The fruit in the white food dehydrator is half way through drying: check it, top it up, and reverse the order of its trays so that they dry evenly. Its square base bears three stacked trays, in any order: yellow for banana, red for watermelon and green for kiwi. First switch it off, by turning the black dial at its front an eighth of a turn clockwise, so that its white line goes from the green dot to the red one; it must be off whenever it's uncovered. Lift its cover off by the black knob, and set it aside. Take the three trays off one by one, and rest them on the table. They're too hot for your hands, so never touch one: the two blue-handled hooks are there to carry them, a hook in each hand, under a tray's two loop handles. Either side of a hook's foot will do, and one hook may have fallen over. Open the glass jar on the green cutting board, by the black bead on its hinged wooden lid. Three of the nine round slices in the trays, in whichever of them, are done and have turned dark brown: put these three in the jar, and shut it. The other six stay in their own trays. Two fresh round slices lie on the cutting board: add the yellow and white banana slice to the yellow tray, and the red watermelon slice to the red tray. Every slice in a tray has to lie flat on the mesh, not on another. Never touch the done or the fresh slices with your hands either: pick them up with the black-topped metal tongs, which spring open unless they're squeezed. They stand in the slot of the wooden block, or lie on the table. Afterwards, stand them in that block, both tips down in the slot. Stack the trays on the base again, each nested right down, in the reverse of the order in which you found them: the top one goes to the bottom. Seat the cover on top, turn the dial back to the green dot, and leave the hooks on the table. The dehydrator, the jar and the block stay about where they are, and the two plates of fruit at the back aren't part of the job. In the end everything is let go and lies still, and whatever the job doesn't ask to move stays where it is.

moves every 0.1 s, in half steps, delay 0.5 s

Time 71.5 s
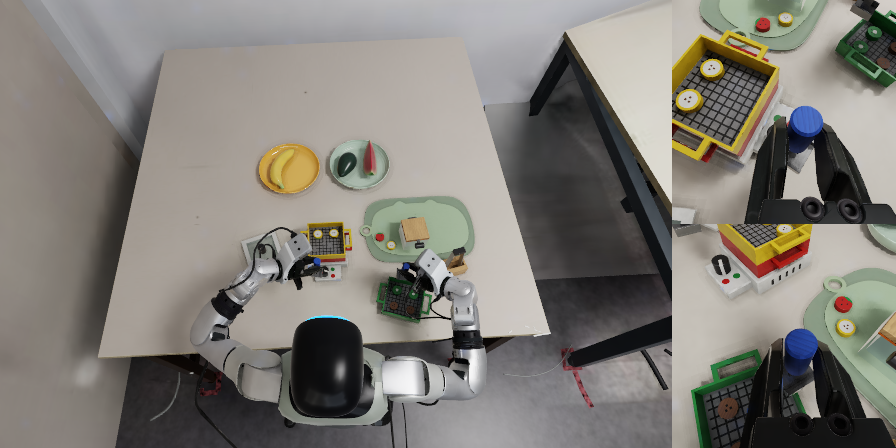C561 R537745349429546553559497581018e568731279 L485740348575556534542499409018e426723298

R454510561498494496490 L497564568504492500490
R464506561500496496490 L504564560502494504490
R483500541 L504540562504494504490
R491498521 L507520564504496504490
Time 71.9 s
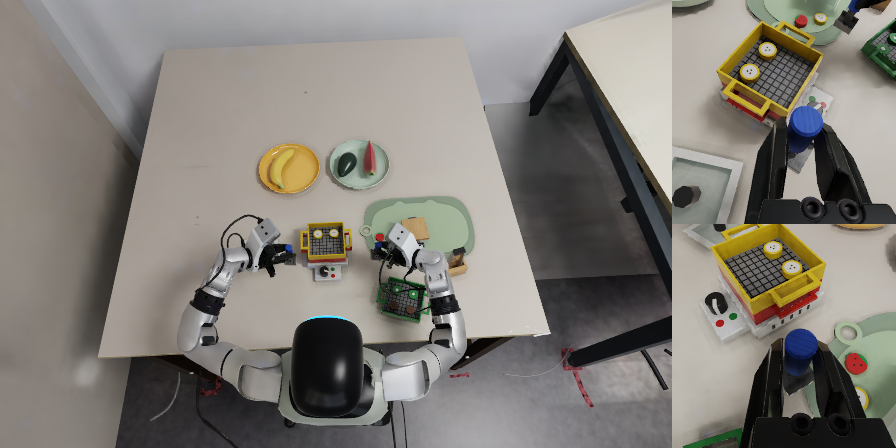C561 R520746363424548544550500587018e561730298 L468735355573556540551494414018e423718296

R497492508 L497504546
R492484507 L490496525
R490482507 L489490509
R490482507 L497484508
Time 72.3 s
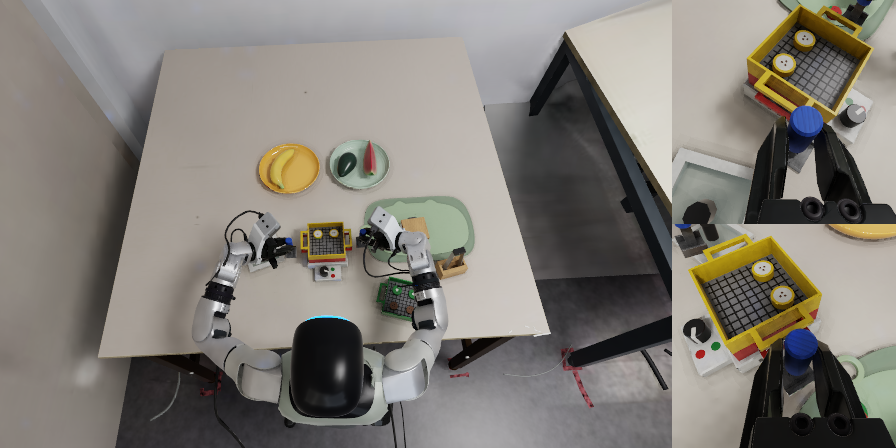C561 R512749373423550539547502588018e552727309 L468747365572555542554493416018e428723301

R492486505 L497482508
R496494502 L497482508
R498496500 L496486506
L498492504
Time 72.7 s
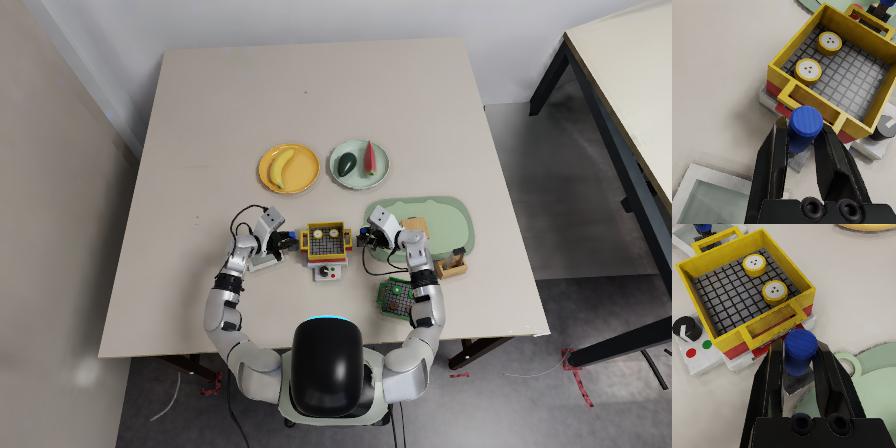C561 R512750375424551539547502588018e551726310 L469751371571556543556493417018e433723306

L498494502
L498496502
hold
hold
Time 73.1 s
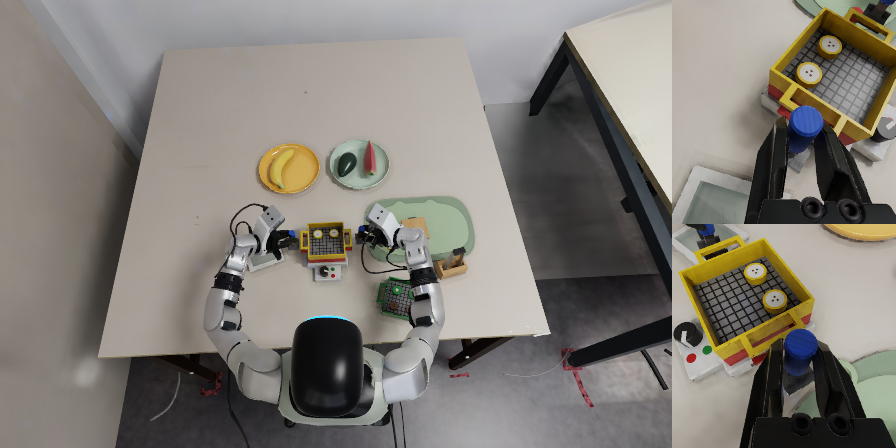C561 R511748375423550540546501589018e550726311 L469750371571556543555494417018e433723306

hold
hold
R490500501 L506494498510502493490
R478500500500498500490 L510490497517504489490
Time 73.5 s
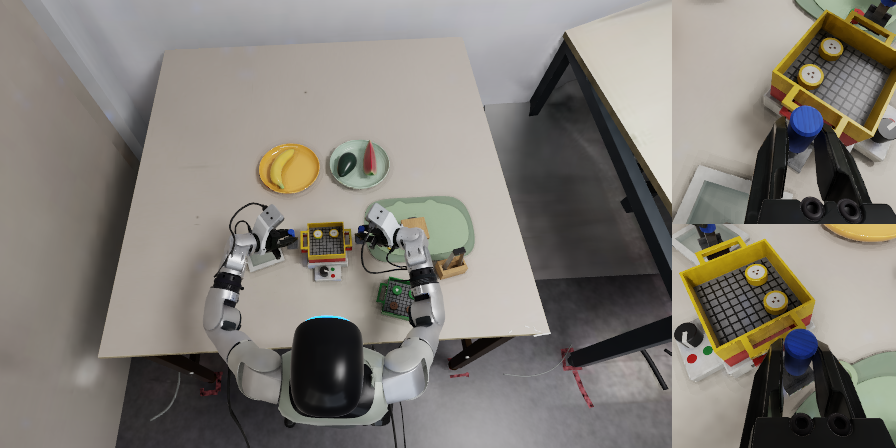C561 R511748375423550539546501589018e550726311 L468749372570556544556495417018e432723306

R470500498 L524492498515504489490
R466502496 L536496499508502493490
R478502498 L530502498
R490502499 L516506495
R498494500 L506500494
R498488500 L506494494
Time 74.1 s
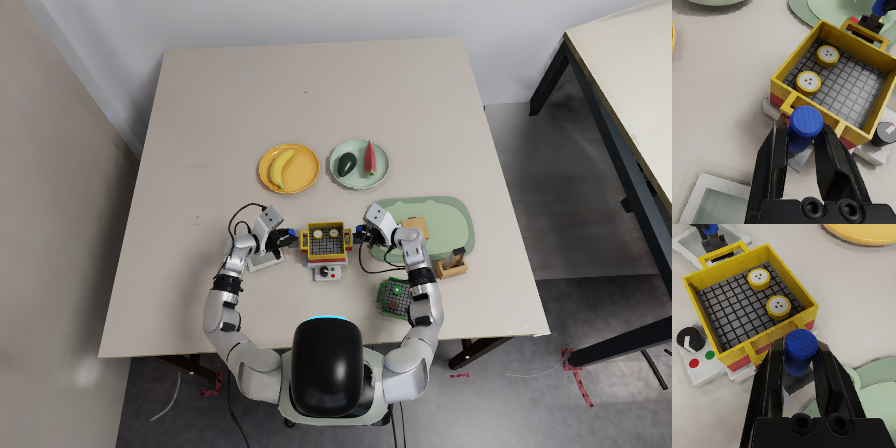C561 R509748375423550539545501589018e550726311 L469748372573551546554499416018e432724305

R500482500 L504488494
R502480500 L502482498
R502474500 L502472500
R502468500 L502468500
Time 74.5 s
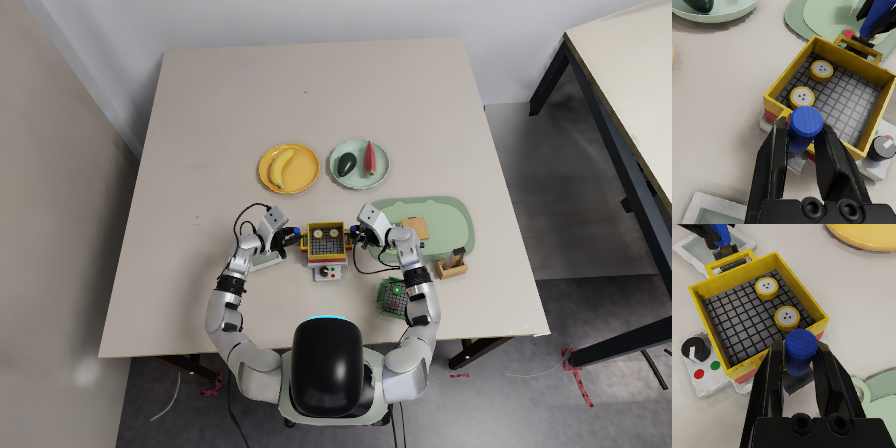C561 R505748375423550539545501589018e548726311 L473746372574549547554501416018e433725305

R502474502 L504474498
R502484502 L504486498
R500494500 L504494498
R500494500 L504494500
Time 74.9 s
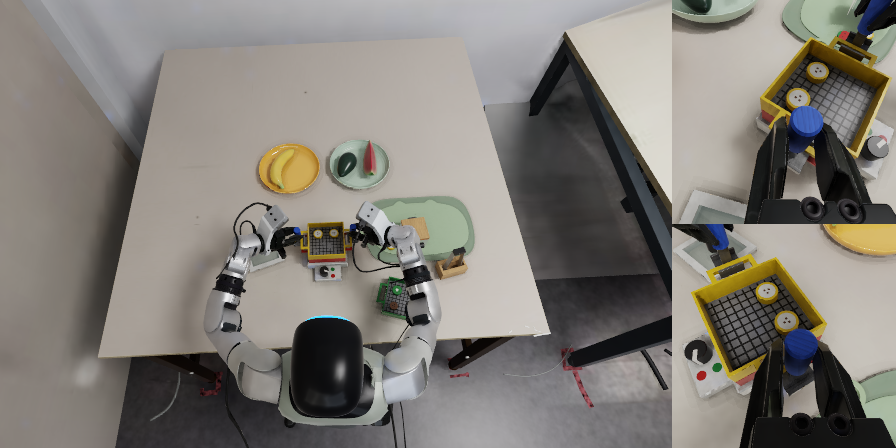C561 R505745375423551539545500589018e549725312 L473745372573549547554499416018e432724305

R500492502 L504496500
R502494502 L504496500
R502496502 L504496500
L504496500
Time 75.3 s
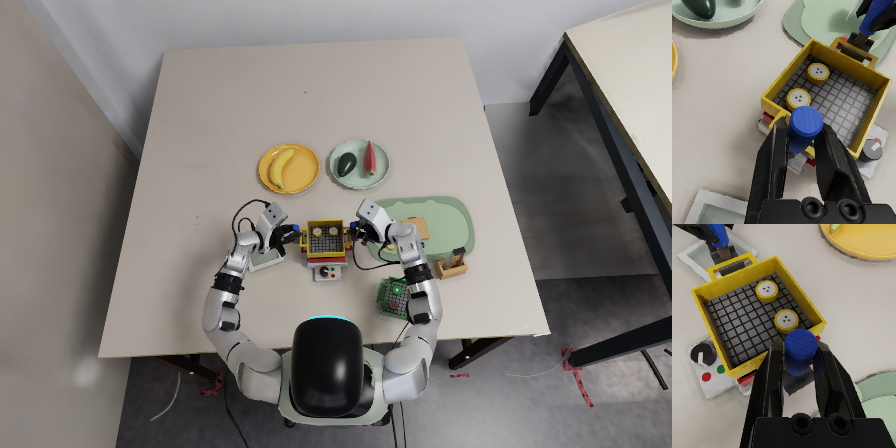C561 R505742375423551538545501589018e549724312 L473742372573550547554499416018e432722306

hold
hold
hold
R502494468 L504492468
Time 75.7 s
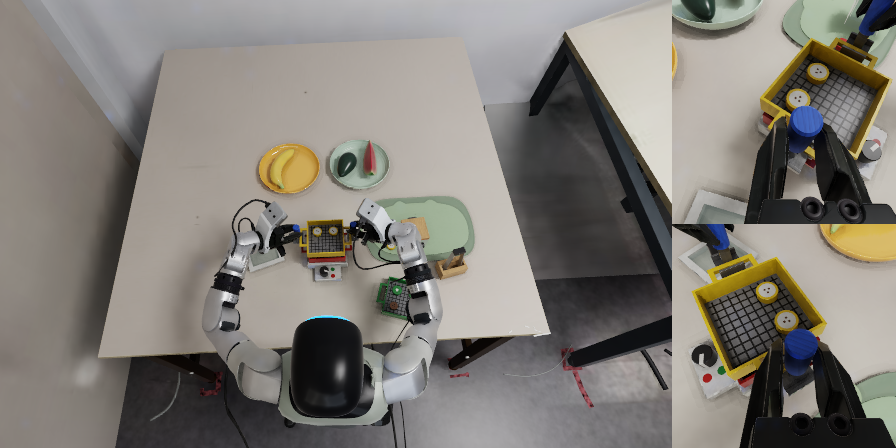C561 R505742375423551539545501589018e549724312 L473741372573549547554499416018e432722306

R506488437 L503486436
R505478403 L507482401
R500468390 L512482387498498498490
R501470382 L515478381
R503474381 L513476379
R506506387500498498490 L512506387
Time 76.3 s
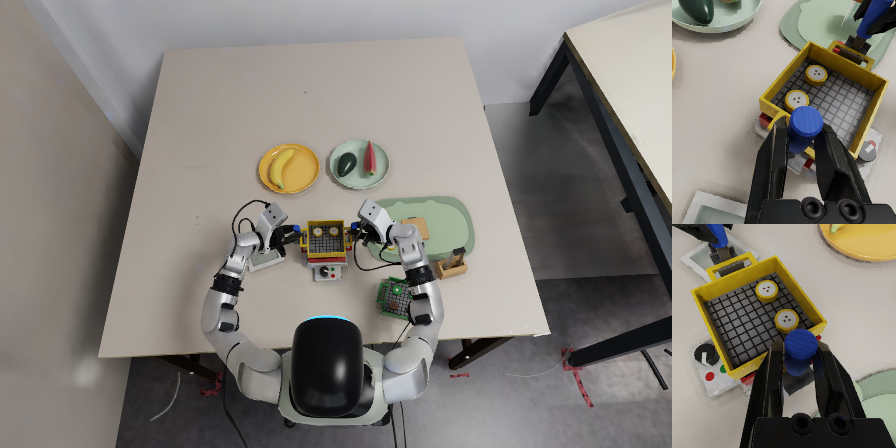C561 R506741372423551539545501589018e551725310 L473740369574548547554500416018e430723304

R506534395 L510534395
R506562415 L508556417
R503570434 L504564438506500500490
R499564462 L500564466506498502490
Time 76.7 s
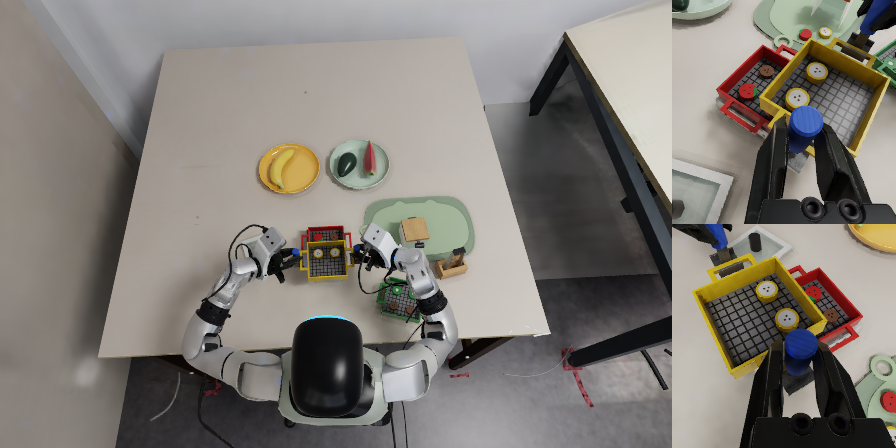C561 R507737353423550538545501589018e558731300 L474737350573549548555499417018e422724290

R498562476 L498566476
R497554490 L501562486
R497552492 L497562488
R498548494 L497560490
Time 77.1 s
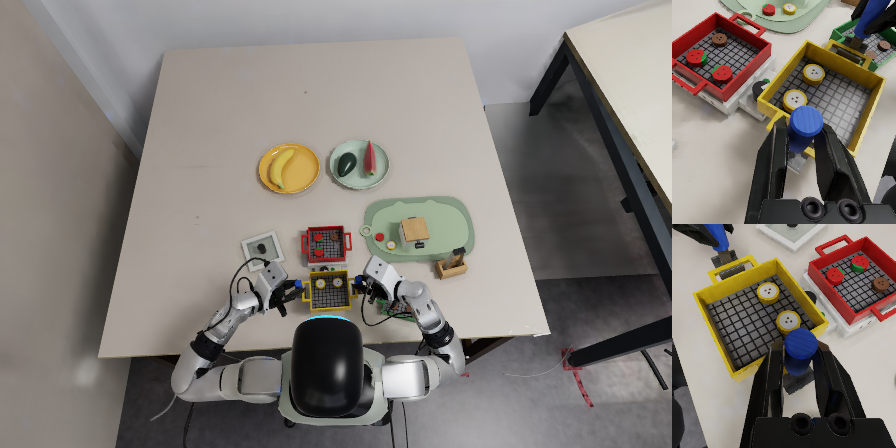C561 R508744335422551537544503590018e562737285 L476743332574548547555496416018e420727274

R497550492 L497560486494500502490
R497536492 L497546484494500502490
R497524492 L497534484494500502490
R497516490 L499524484492500503490
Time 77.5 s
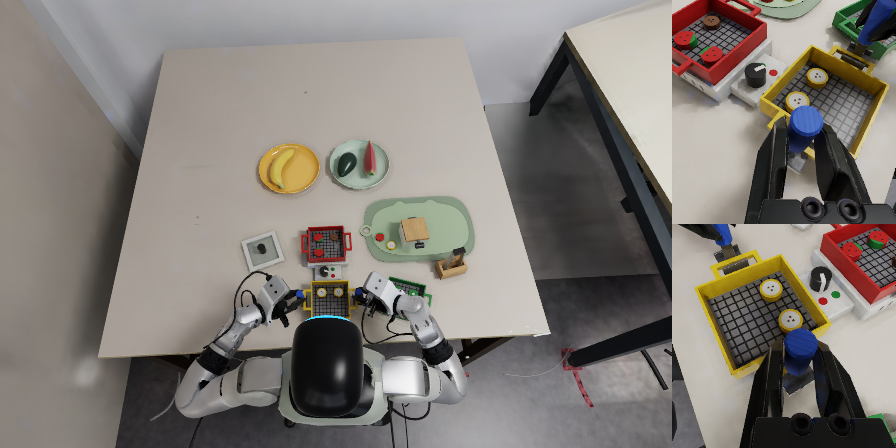C561 R508753332422550538544500590018e562739275 L476752330574546549556500417018e422731267

R497514490 L499524484490500503490
R497512488 L499522484490500503490
R497512488 L499520484492500503490
R497510492 L497516486494500502490
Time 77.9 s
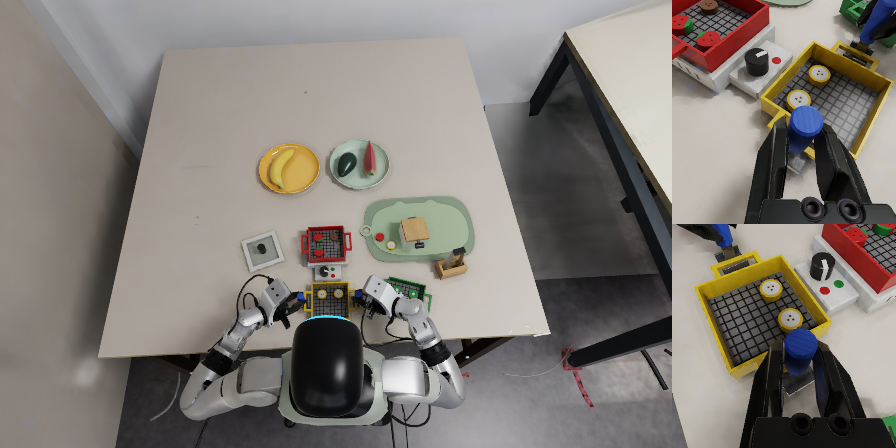C561 R508758333422550539544499590018e561740273 L476757330574545550556501417018e424733266

R498506494 L497510492
R500504496 L500504496
hold
hold
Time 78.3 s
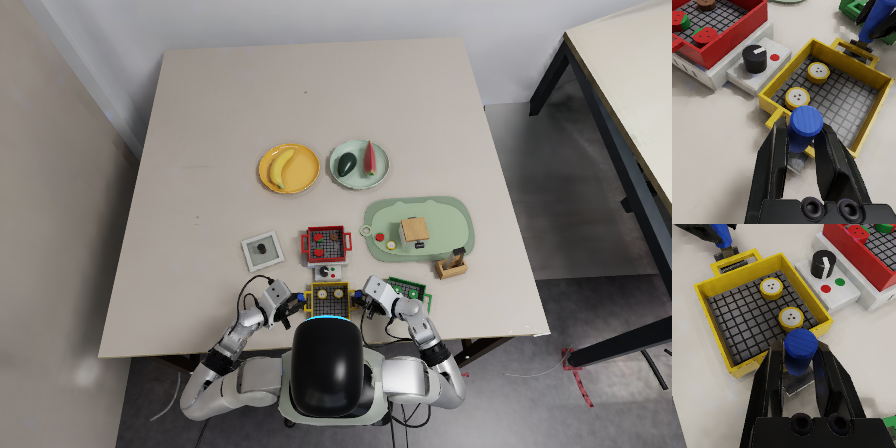C561 R508759332423550539544500590018e561740273 L476758329574546549556500417018e424733266

hold
hold
R518500501 L482500499
R536500501 L464500499
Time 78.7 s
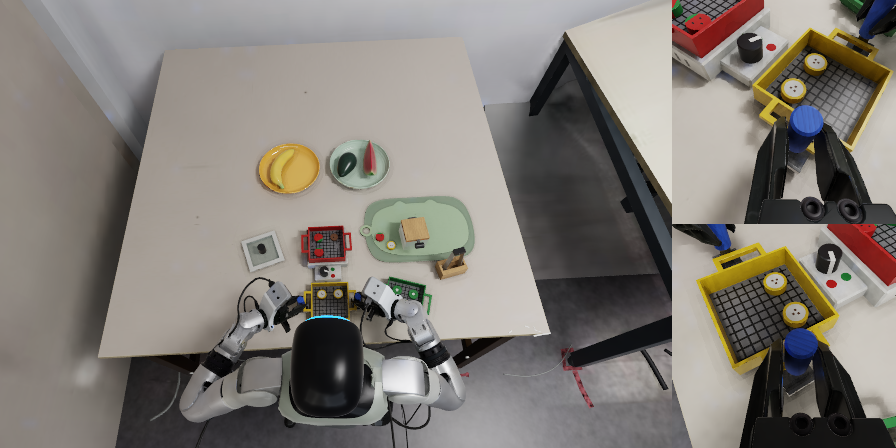C561 R508760331423551538544501590018e561740272 L476760328573548548556499417018e424732265

R538484505 L464480503
R527468506 L478458508
R513456511 L493448519
R505452518 L496454528
R503458540 L494462557
R502464554 L491468573
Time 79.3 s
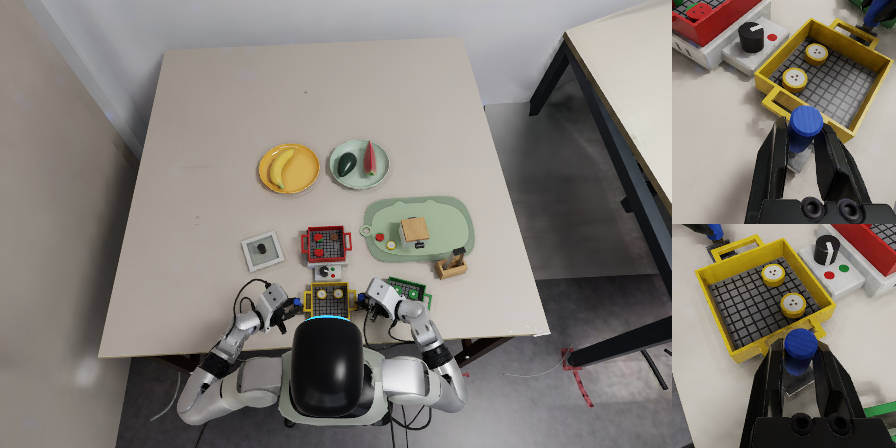C561 R511761331423551538544501590018e562739271 L473760327573549548555499417018e423731264

R505480570 L488486587
R505494574494502500490 L486504587494498500490
R504502590494504500490 L484514605
R502502606 L479520620
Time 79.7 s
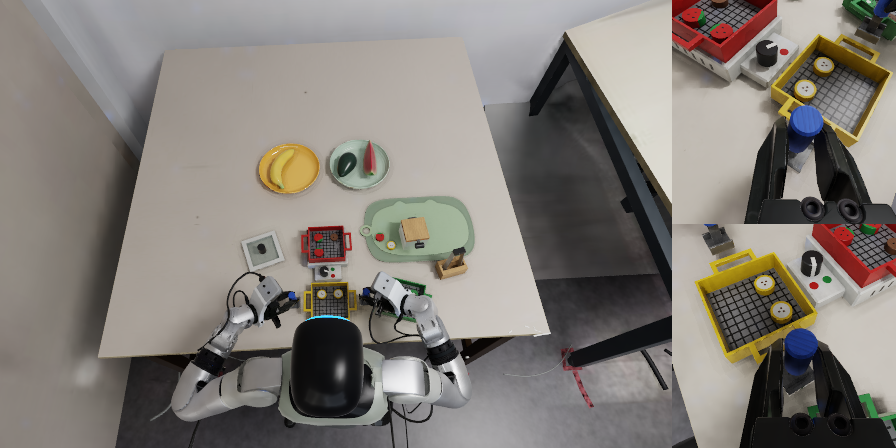C561 R513754334423551538544500590018e563738275 L471753331573548548555501416018e421728267

R503510600 L480522614
R506516588 L481522600
R505522576 L490514585
R503524576 L498506578
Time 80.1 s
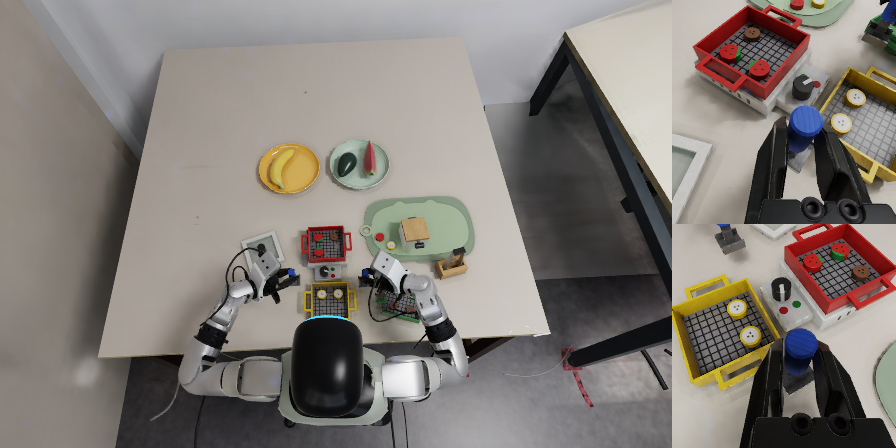C561 R513749346422550538544500590018e562736287 L470750346574547548554500416018e422730281

R497520570 L499500548
R493516569502502500490 L496496524
R495506544 L497488510
R502500522 L503480512
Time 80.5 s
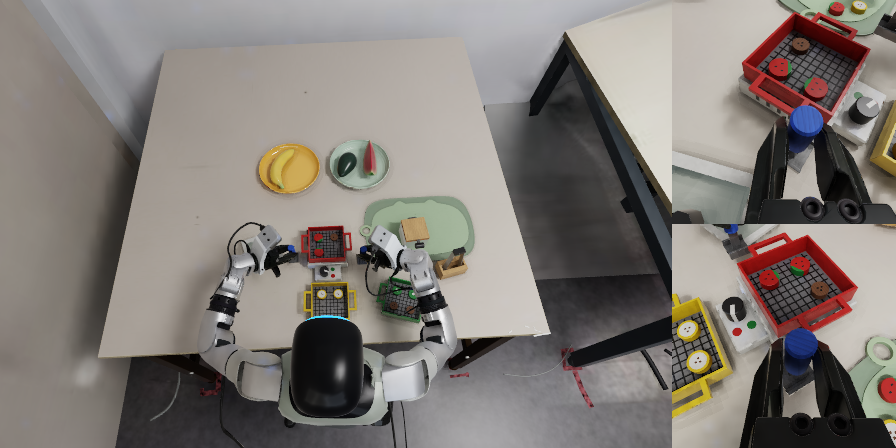C561 R512750362422550538544502590018e557732300 L469754364574548547554499416018e429730296

R505494508 L505478512506502500490
R498486506 L505478512506502500490
R498486506 L505484508
R498486506 L502490504
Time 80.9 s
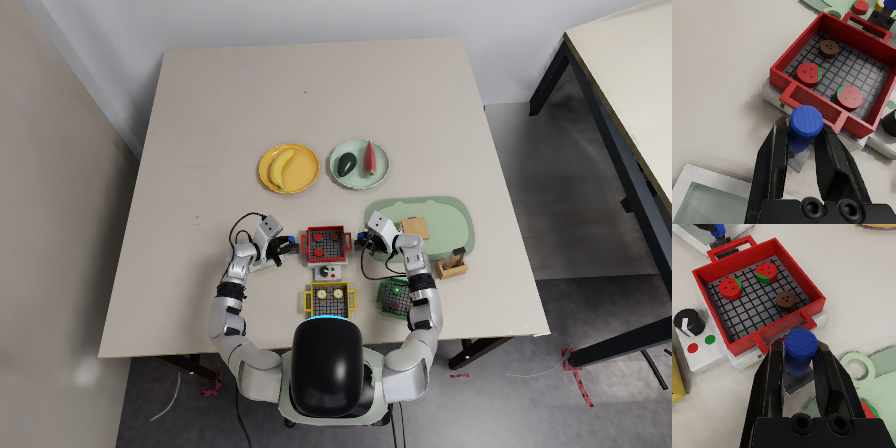C561 R510754373422550538545502589018e550729309 L468756370573550547555498417018e434729303

R500488506 L502494504
R500490504 L502494502
R500494502
hold
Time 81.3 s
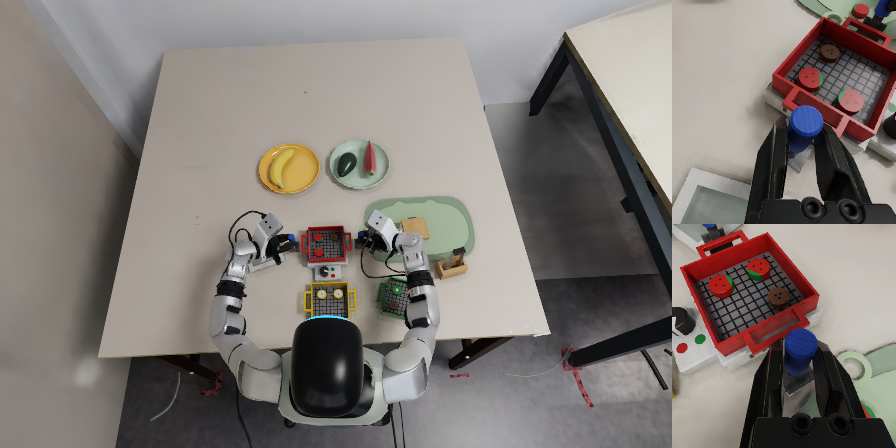C561 R511756374423551538545502589018e548728310 L468755371573550547555499416018e434729304

hold
hold
hold
R490500501500502502490 L506502500
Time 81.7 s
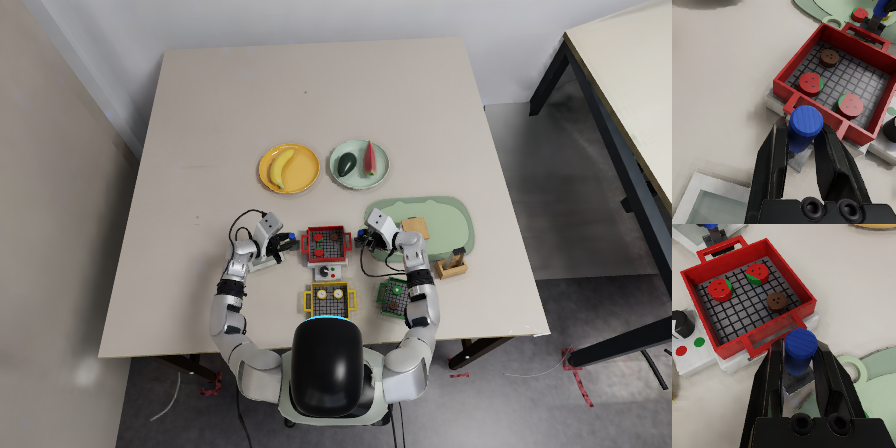C561 R511754375423551538545501589018e548727311 L468754372573549547555500416018e434728304

R478500500500502504490 L516502497
R468500498 L526502496
R466504494 L530504496
R478504496 L520508497
R488506495 L512508495
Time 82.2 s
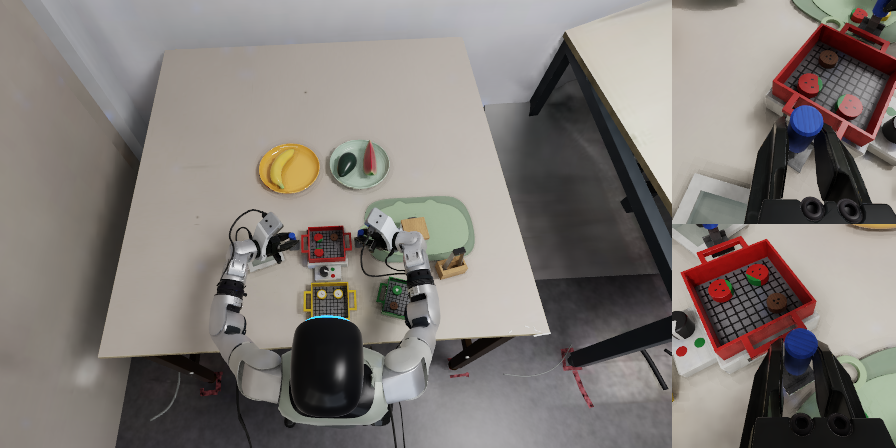C561 R511754375423550539545501589018e548728311 L469754372573549547554500416018e434728304

R496500496 L504502496
R496492496 L504494496
R496486496 L502486496
R500480498 L502480498
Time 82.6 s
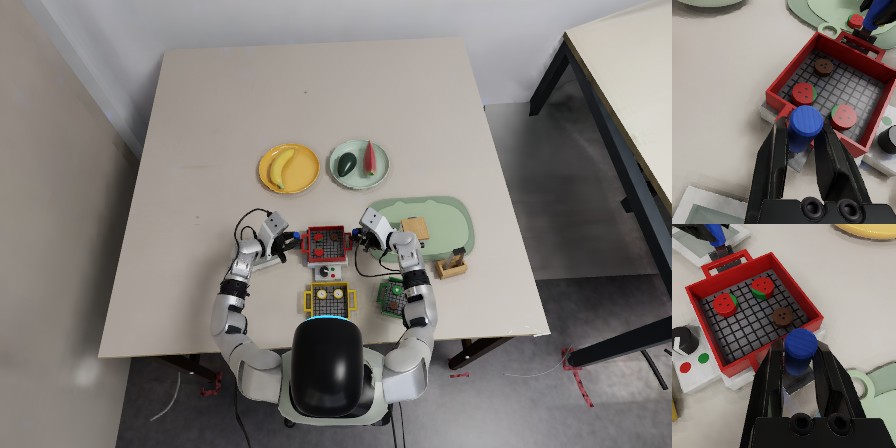C561 R506753375422549540546501589018e547728311 L472753372573549548554501416018e435729305

R500474500 L502472500
R500470500 L502464502
R498476500 L502472502
R500486500 L502482502
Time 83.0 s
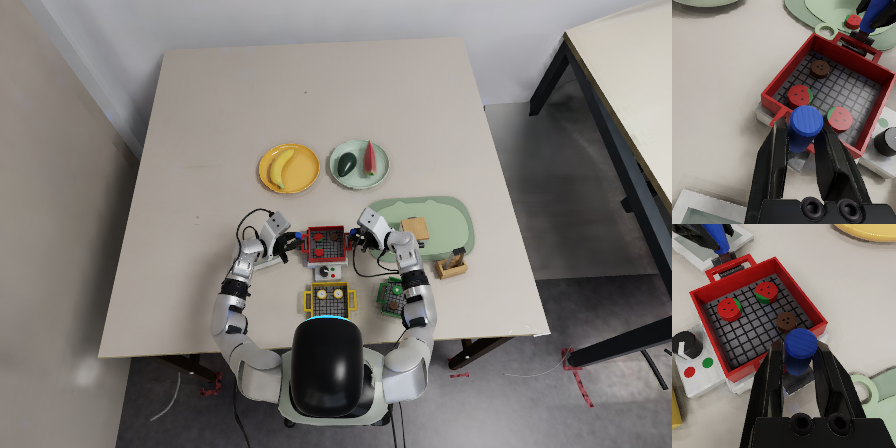C561 R505752375422549539546501589018e547728311 L473753372573550547554501416018e435729305

R500494502 L504490502
R500494502 L504490502
R500496502 L504490502
R500496502 L502490502
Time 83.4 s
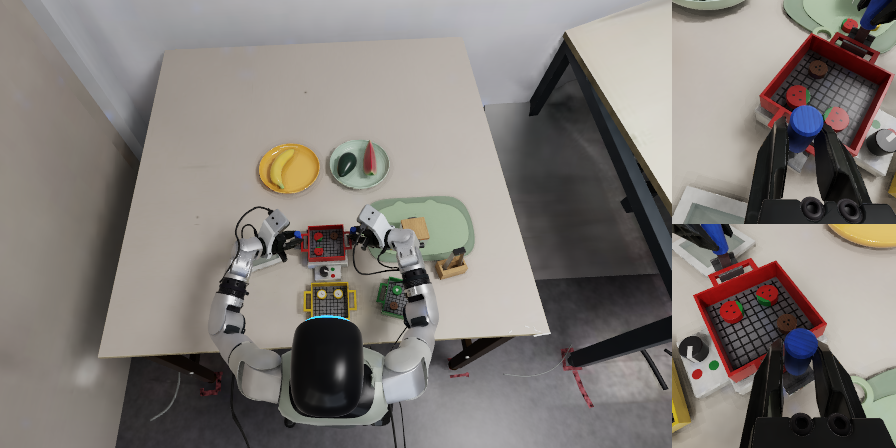C561 R505749375423550539546501589018e548727311 L473749371572551547554500416018e434727305

R500496502 L502492502
L502494502
hold
hold
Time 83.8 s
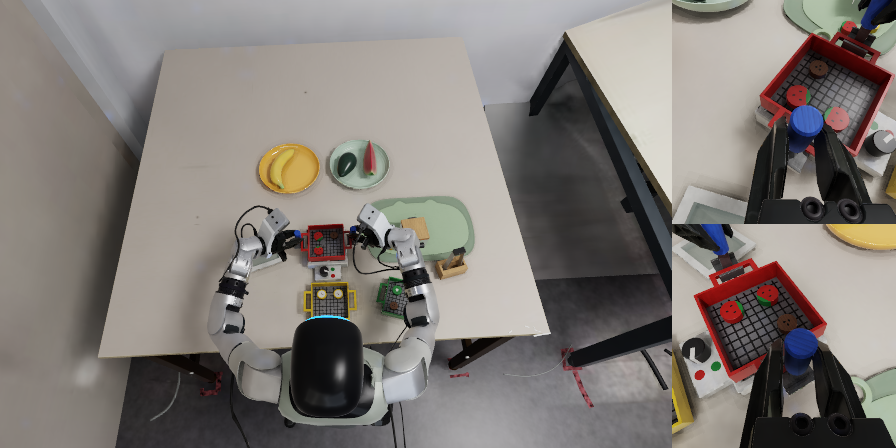C561 R505748375423550539546502589018e548727311 L473749371573550547554500416018e434727305

hold
hold
R500486476500496500490 L500486474500496500490
R501470452 L502470448500494500490
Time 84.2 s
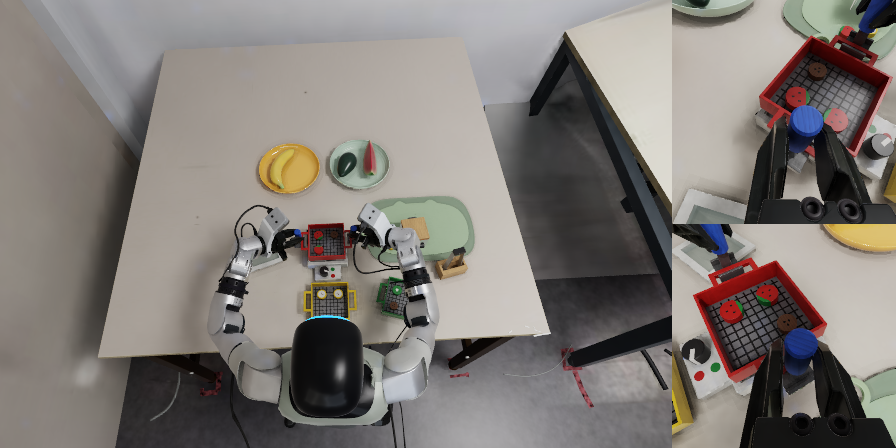C561 R506748375422549539546502589018e548727311 L473748371573549547554500416018e433727304

R499458426498492500490 L498462416498492500490
R492452414498490500490 L497460402496490500490
R479456409500488500490 L486460395496488500490
R467462408500486500490 L476462393498486498490
R452474413498486500490 L458472395498486498490
R444484418498486500490 L445482400500484500490
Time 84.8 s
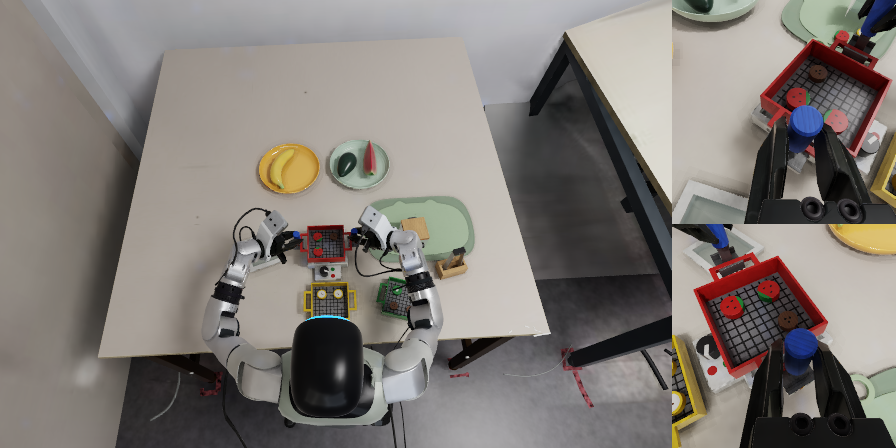C561 R506744370422549538544501590018e551728309 L473744366572549550557501418018e430727300

R432498423496486500490 L431484409502482502490
R428504425496486498490 L426488413504482502490
R423512427496484498490 L420490418504482502490
R421516430496484496490 L416494422504482502490
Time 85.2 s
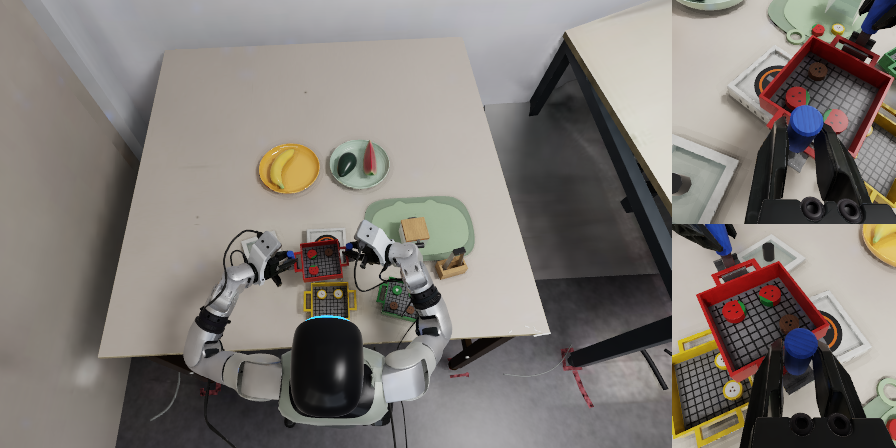C561 R501736355418549531536501593018e554731304 L470737349568550554563499422018e423727286

R411528440498484498490 L407510435504482506490
R406540451498484496490 L401526441502484506490
R402556471498484498490 L399548459498486506490
R399568485498486498490 L398562473496488504490
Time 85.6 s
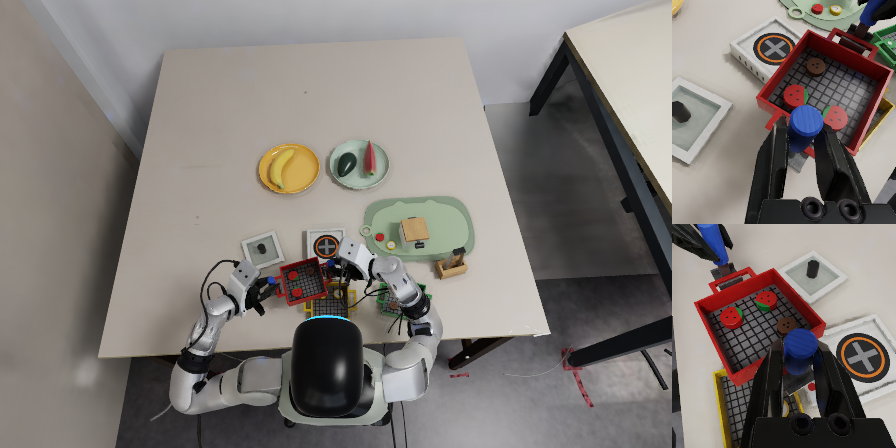C561 R489734342415547524528501596018e549734305 L458736331562550560570497429018e421727266

R408568497498488498490 L409572485492490503490
R420568498498490498490 L419576484490490501490
R446562498500494498490 L445572486490494503490
R466560498 L465572484492496503490
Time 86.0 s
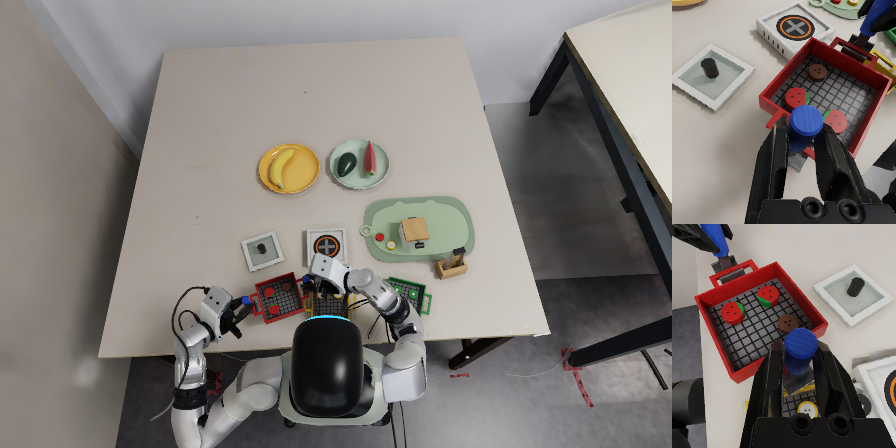C561 R473737333414548516519501598018e539737306 L443737321556547568577500437018e427728249

R484554495 L483566485490498501490
R490550495 L491560485490498501490
R493544492 L495556484490498501490
R495544492 L497558484492500501490
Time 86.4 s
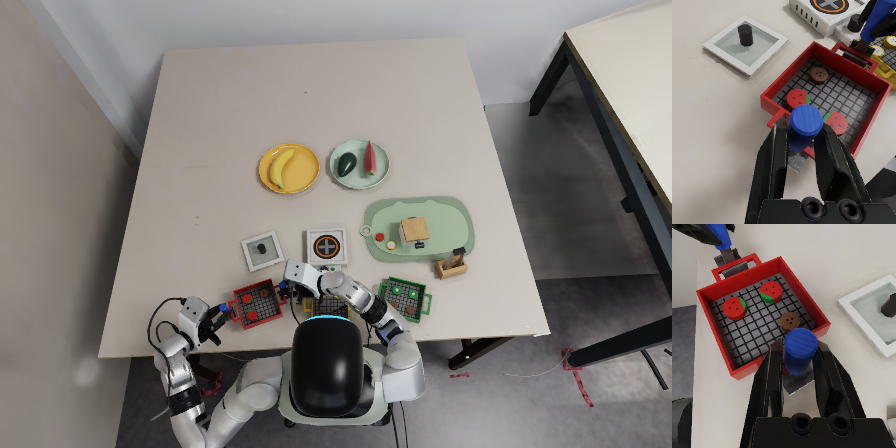C561 R459747333413548510512502599018e532739305 L429746319551547572581502441018e429730248

R495530492 L497544486492500501490
R497518492 L499530484490500501490e499492492
R499512492 L499522482490500501490e497488488
R499510490 L499518484490500501490
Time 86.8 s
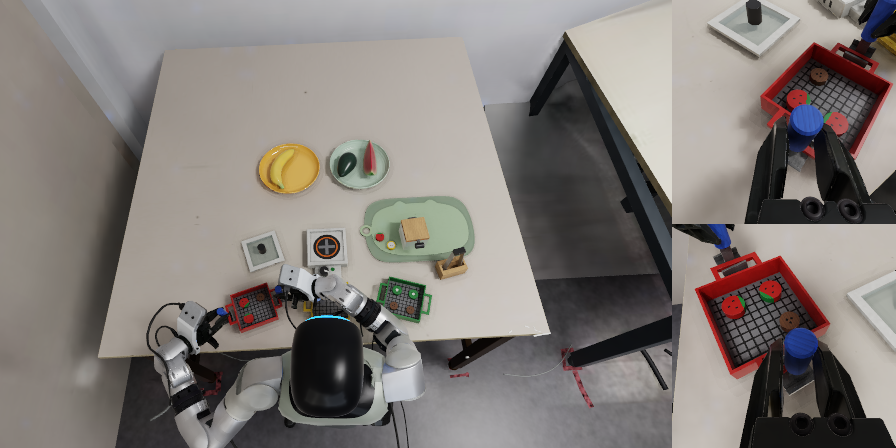C561 R456755333413548509512502599018e531741303 L426754319551547572582502442018e430733249

R497510490 L499518482490498499490
R497510490 L499518480490498499490
R497506492 L499514484492498499490
R498502494 L499508492
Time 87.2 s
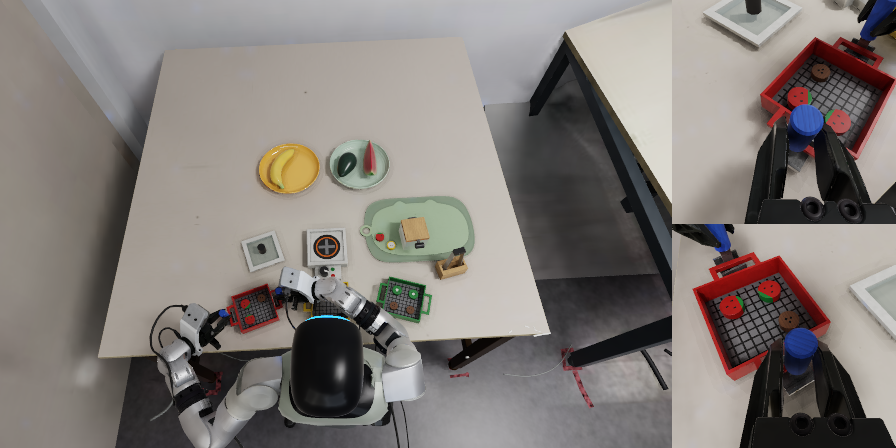C561 R455759333413548510512501599018e531742302 L426758320551547572581502442018e431735250

L500504494
L500502496
hold
hold
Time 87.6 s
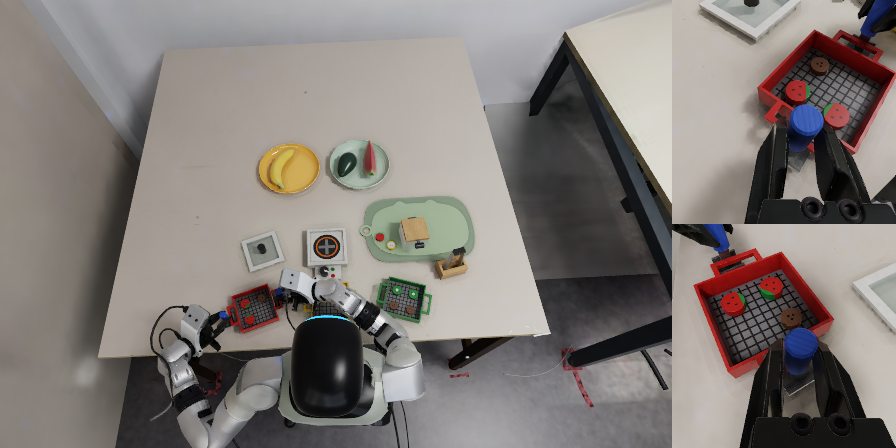C561 R456760333413549510512501599018e531742301 L426759318551549571581501442018e431734249

hold
R517500507 L484500495
R533500514 L467500488
R533486516 L467482488
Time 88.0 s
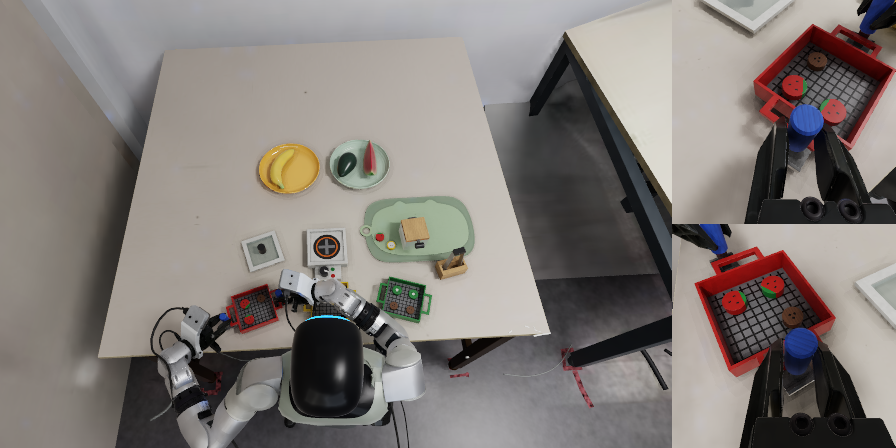C561 R455760332413549510512502599018e531742301 L426760318551550571581500442018e431733249

R523468514 L480464495
R519456509 L482456507504498500490
R523452510498504500490 L477462512502494500490
R543454519498514500490 L450474528502482500490e475480520
R560452524498520500490 L427484541502474500490e472484534
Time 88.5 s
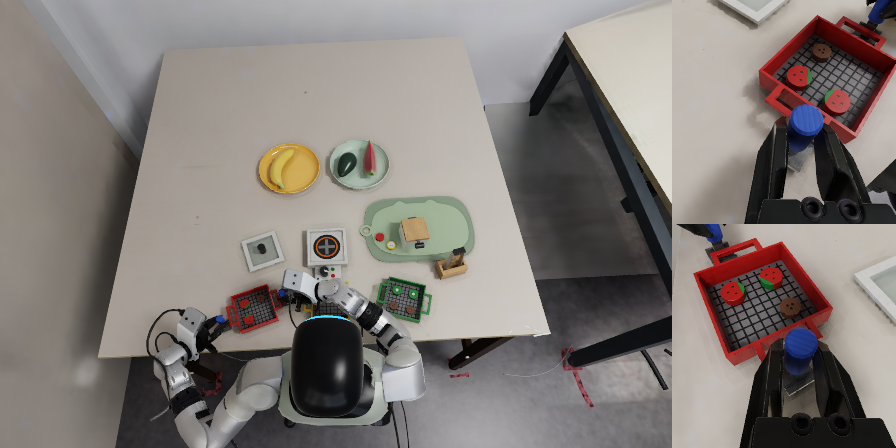C561 R458760333414549509511501599018e533742301 L423760316550551570582499442018e430732249

R580458530500526500490 L417492548502470498490
R591466532500528498490 L425496544502472496490
R599476533500532500490 L452498526500482498490
R605486539500534500490 L477500512500490500490
